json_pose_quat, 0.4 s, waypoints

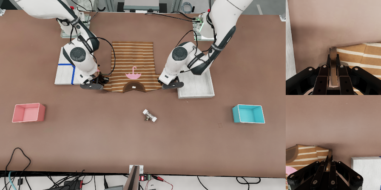R 464 -246 29, -1 4 -100, -5 -100 -4, 12. L 449 180 22, -1 -3 -100, 16 -99 3, 12. Camera 837 30 933, -31 0 -95, -2 100 0
{"right": {"position": [0.464, -0.246, 0.029], "rotation": [0.020, -1.000, 0.022, 0.004], "gripper": 0.012}, "left": {"position": [0.449, 0.180, 0.022], "rotation": [0.017, 0.997, 0.081, -0.006], "gripper": 0.012}}

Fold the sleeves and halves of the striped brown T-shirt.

{"right": {"position": [0.461, -0.195, 0.096], "rotation": [0.049, -0.999, -0.015, 0.004], "gripper": 0.000}, "left": {"position": [0.454, 0.129, 0.092], "rotation": [0.046, 0.998, 0.040, 0.001], "gripper": 0.000}}
